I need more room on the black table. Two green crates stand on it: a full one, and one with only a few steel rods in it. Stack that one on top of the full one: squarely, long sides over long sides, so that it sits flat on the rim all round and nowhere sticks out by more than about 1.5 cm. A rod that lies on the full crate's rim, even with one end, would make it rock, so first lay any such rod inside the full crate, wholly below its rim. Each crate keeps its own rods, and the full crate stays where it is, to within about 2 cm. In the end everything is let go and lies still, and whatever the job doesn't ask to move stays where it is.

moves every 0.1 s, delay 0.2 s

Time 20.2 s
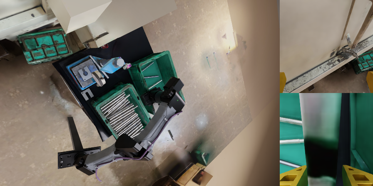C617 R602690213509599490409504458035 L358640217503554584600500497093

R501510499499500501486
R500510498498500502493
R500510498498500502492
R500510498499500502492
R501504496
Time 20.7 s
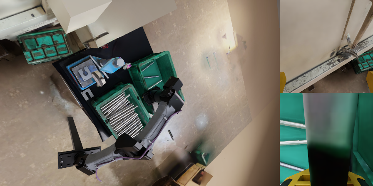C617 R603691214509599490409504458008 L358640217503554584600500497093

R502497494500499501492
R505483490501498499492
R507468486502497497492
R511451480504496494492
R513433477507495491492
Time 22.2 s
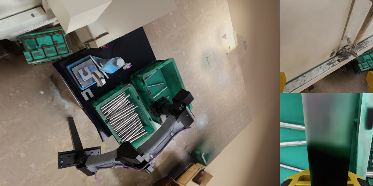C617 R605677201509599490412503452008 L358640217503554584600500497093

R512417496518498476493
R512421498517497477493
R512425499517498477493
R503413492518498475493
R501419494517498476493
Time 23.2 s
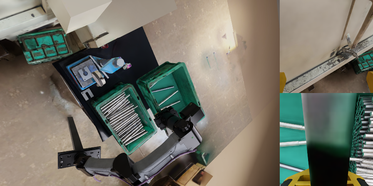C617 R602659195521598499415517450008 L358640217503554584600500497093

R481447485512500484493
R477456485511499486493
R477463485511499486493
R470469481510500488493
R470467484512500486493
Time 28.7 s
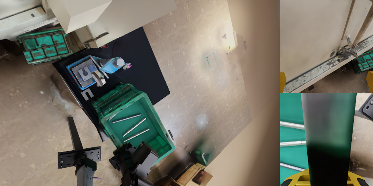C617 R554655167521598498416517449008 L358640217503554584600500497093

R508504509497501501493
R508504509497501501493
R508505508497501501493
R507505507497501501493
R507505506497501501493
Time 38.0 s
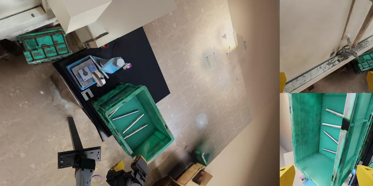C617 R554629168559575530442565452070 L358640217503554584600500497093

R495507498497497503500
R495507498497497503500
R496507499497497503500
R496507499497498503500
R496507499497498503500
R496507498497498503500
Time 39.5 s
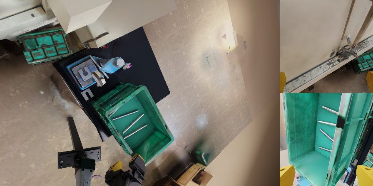C617 R553631168556577530441562448070 L358640217503554584600500497093

hold
hold
hold
hold
hold
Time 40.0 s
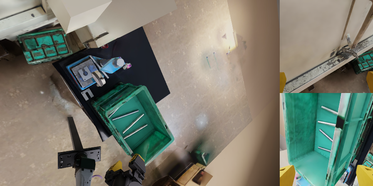C617 R553631167556577530441562448070 L358640217503554584600500497093

hold
hold
hold
hold
hold
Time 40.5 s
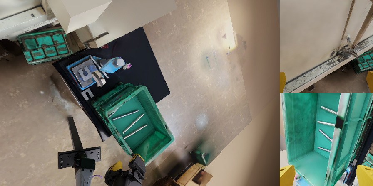C617 R553631167556578530441562448070 L358640217503554584600500497093

hold
hold
hold
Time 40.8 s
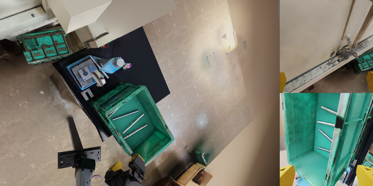C617 R553631167556578530441562448070 L358640217503554584600500497093

hold
hold
hold
hold
hold
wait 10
done
